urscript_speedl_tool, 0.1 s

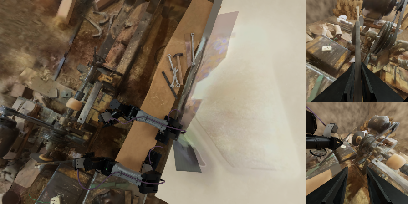R -313 1013 38, -83 26 -50, -52 1 86, 40. L -453 1070 -185, -90 44 -2, -4 -4 100, 13. Camera 1344, 0 99 17, 100 0 0

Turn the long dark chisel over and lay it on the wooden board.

speedl(in_tool([0.000, 0.000, 0.000, 0.00, 0.00, 0.00]), a=5) # right
rq_move(140) # right
speedl(in_tool([-0.017, 0.006, 0.036, 0.00, 0.00, 0.00]), a=5) # left
rq_move(255) # left
